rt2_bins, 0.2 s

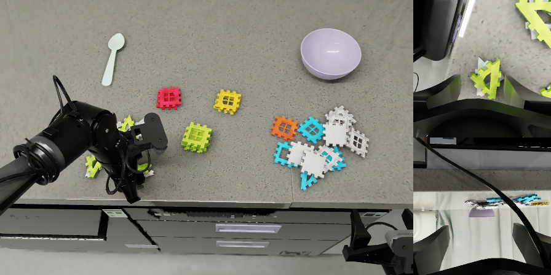R 169 -296 66, 92 10 -38, -9 100 3, 85. L 264 171 30, -1 -14 -99, 92 39 -6, 54. Camera 4 -5 715, 45 4 -89, 2 -100 -3

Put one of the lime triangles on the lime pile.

0 128 128 128 128 128 128 0 128 128 123 128 128 128 96
